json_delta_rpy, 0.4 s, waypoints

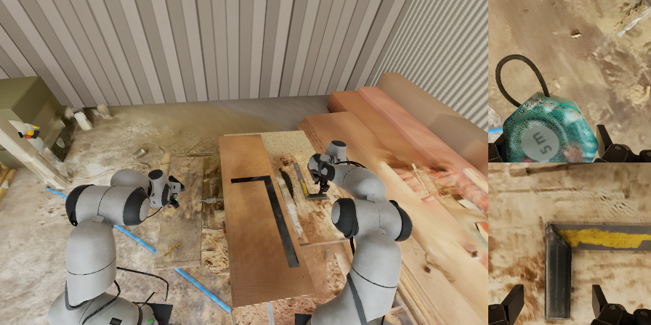R 695 -476 108, -5 1 -100, 99 13 -5, 68. L 595 422 -7, 13 4 -99, -57 -81 -11, 77. Camera -49 -44 1112, 68 2 -74, 6 -100 2

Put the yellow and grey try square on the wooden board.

{"right": {"position": {"x": -2.0, "y": 0.2, "z": 1.0}, "rotation": {"roll": -0.1, "pitch": 0.0, "yaw": -0.2}}, "left": {"position": {"x": -1.8, "y": 0.9, "z": 4.7}, "rotation": {"roll": 1.2, "pitch": 1.0, "yaw": -0.2}, "grip": 0.41}}
